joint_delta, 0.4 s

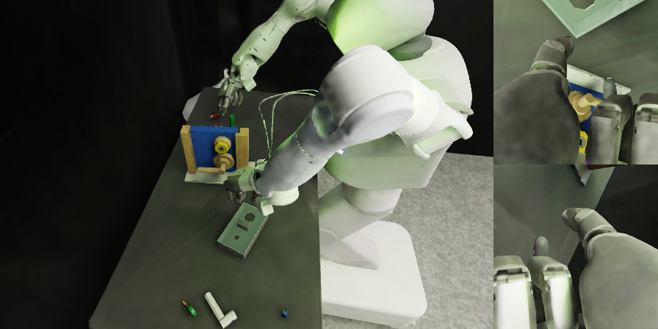R joints 119 -39 -72 79 23 5 -10, 514 -280 104, 6 77 -63, -27 62 74, 30, tips -51 -71 199, -48 -107 197, -29 -73 101, -9 -76 96, 11 -84 87. L joints 139 -28 -87 116 -72 -33 -14, 408 185 125, 11 -4 -99, 94 -31 12, 56, tips -52 64 199, -51 131 198, -23 80 98, -2 81 92, 15 86 84. Camera 364 727 826, 4 -70 -72, -100 -5 0

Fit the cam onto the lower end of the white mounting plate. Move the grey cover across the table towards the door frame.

R497506484488468490516502t500500500i500501500 L484517472492459488481502t500501500i500499500m500500500
